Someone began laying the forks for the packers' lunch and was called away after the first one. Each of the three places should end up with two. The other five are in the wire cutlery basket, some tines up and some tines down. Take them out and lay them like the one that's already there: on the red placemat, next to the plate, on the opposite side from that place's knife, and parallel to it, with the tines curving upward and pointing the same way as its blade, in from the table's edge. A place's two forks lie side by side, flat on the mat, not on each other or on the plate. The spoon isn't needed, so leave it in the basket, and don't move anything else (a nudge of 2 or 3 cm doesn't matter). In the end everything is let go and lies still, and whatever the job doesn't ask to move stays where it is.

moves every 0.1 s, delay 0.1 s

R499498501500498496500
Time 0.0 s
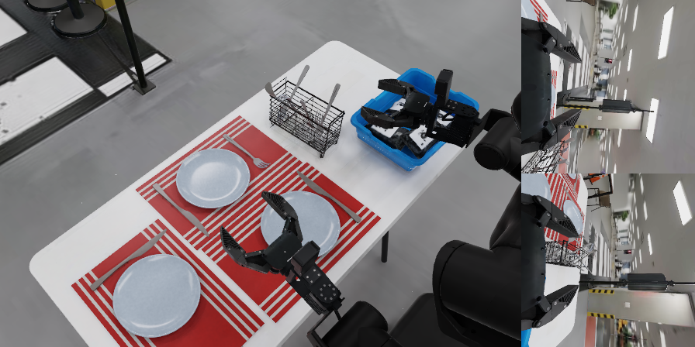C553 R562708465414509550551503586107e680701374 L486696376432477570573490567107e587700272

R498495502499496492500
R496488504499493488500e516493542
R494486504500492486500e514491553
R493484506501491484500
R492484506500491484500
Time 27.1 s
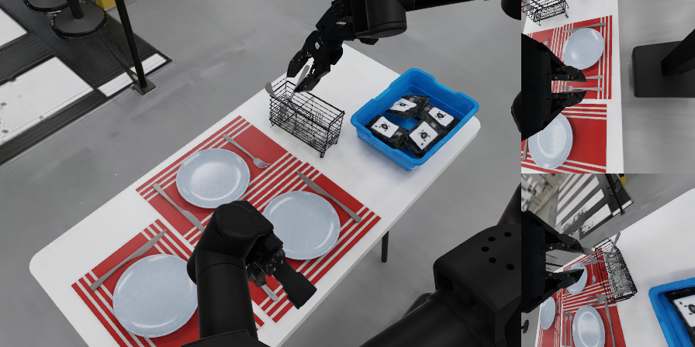C553 R521709473454588507536526410042e624623445 L503735353507598518428518433023e505642270

R500502499 L499491499
R500503499 L499491499
R500502500501499499500 L498491499
L499493499
L499496499
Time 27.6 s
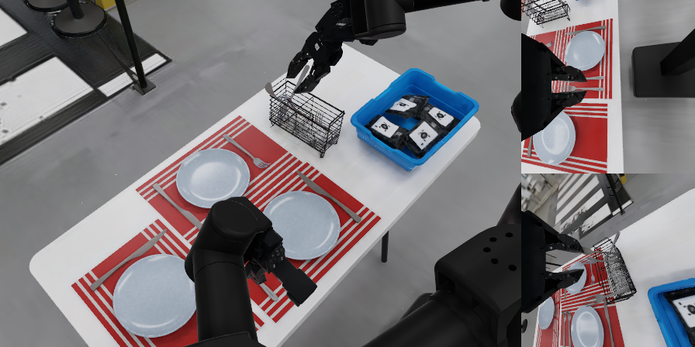C553 R521710473454589507537526411042e623623445 L503731353507598518428518432023e505641270

L499498499
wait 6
R495512503500501500500
R491524505
R491530502
R491529501
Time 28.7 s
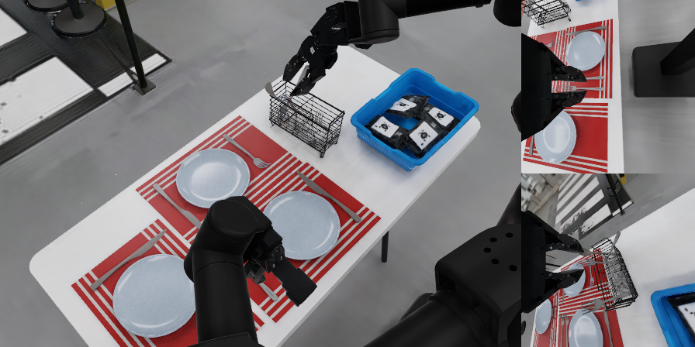C553 R518716475454589507536526411042e619627443 L503731353507598518428518433023e505641269

R492521501
R495517500
R498510500
R499507499
R500503499499501499460
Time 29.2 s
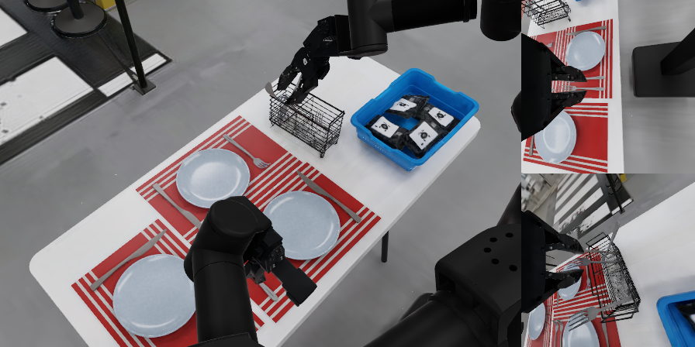C553 R515722475454589507536526411042e615632441 L503731353507598518428518433023e505641269

R500502499499501499460
R500502499500500500468
R500502499500500500479
R501502499500500500479
R500501499500500500479
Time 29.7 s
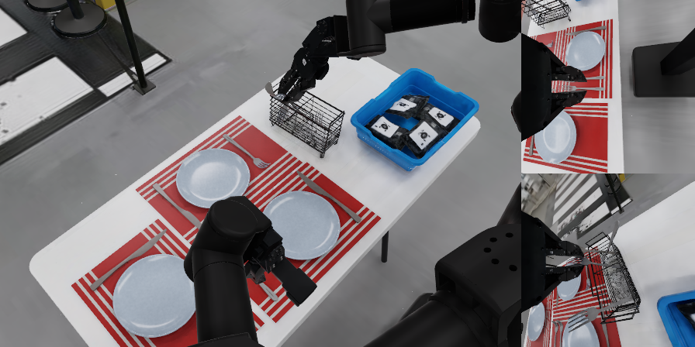C553 R515722475455589507536526410021e614632440 L503731353507598518428518433023e505641269

R498491497
R496481495
R492463492
R490452492
R492447495
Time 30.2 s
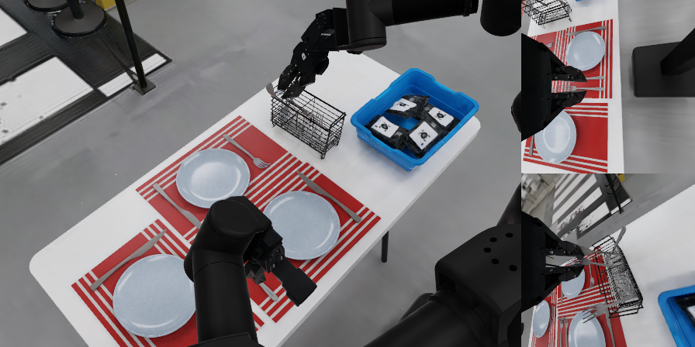C553 R514714473456589507536525410021e614627440 L503731353507598518428518433023e505641269

R495447499
R497447502
R498447503
R498467502
R498486501
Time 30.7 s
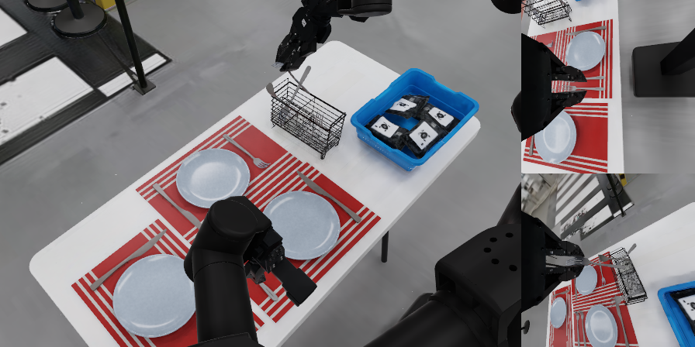C553 R513691472455589507536525410021e615615439 L503731353507598518428518433023e505641269

hold
hold
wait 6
R500497500498500501490 L502499504499498496500
R500495500497501501490 L503499507498495493500
R500492499495501502490 L502499513497492490500
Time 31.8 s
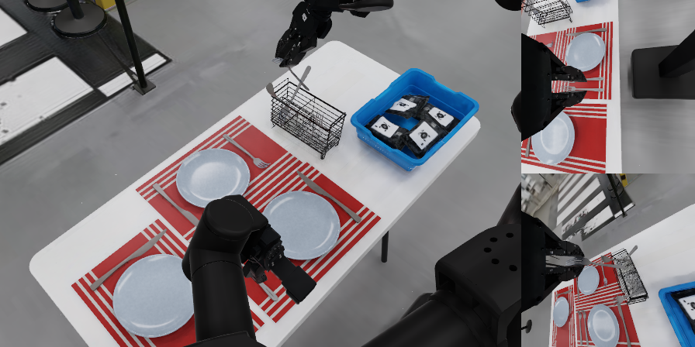C553 R513688472455589506535524410021e616614439 L503730354512598517432521430023e504641272

R499490496494501502490 L504499515497491487500
R500490495494501502490 L504498517496490486500
R500491492493501503490 L504499516495489485500
R501493490493502503490 L505499517496489485500
R502496488493502502490 L504500516495489485500
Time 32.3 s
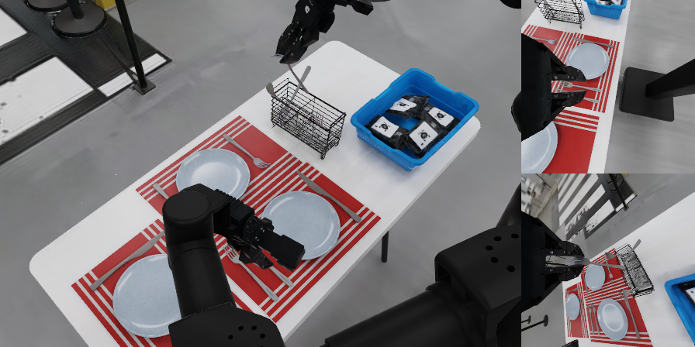C553 R513684469451587498533516407021e617613440 L506728361532593515451530419023e502644281

R502499487493501502490 L505499516495489485505
R502501488493501502490 L505500516495489486505
R502502489493501502490 L505500515495489486505
R502502488493501502490 L506501516495489485500
R502503488493501503490 L506501516495489485500
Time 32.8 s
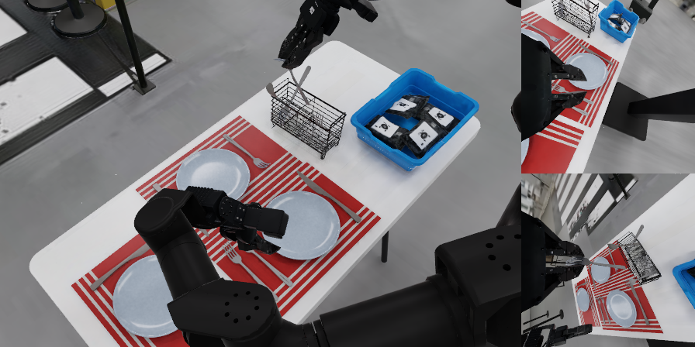C553 R514683462448584487530504405021e621615443 L510726371556581518480534408029e501649293

R502503488493501503490 L506502515495489485500
R502504488493501502490 L506502515495489485500
R501503488493501502490 L506502515494489485500
R502504488493501502490 L507501515495489485500
R502504488493502502490 L507501516495489485500
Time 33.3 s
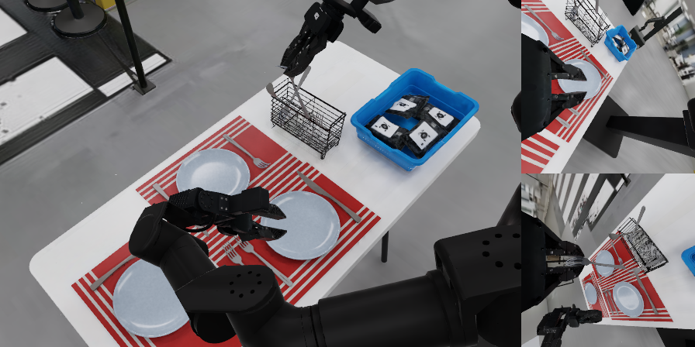C553 R515685456444580478528494404021e625617445 L513724380572564526508529405029e502655300

R502504488492502502490 L507501515495489484500
R502504487492501502490 L508501516495489484500
R502505489493501503490 L507501516495489485500
R502504488493501503490 L508500516495490485500
R502505488493501502490 L508499516495490484505
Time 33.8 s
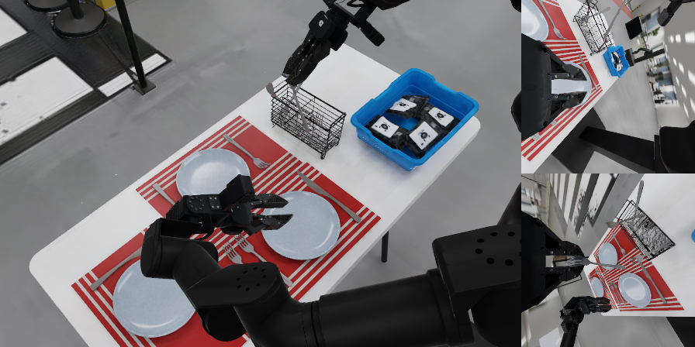C553 R516686450440574470526482405021e629621447 L515722388582545537533515407029e505661304

R501504488493501502490 L508500517495489484505
R502504488493501502490 L507500517495489485505
R502504489493501502490 L508499516495490484500
R502504488493501503490 L509498517495490484500
R502504488493502503490 L509499517495490484500
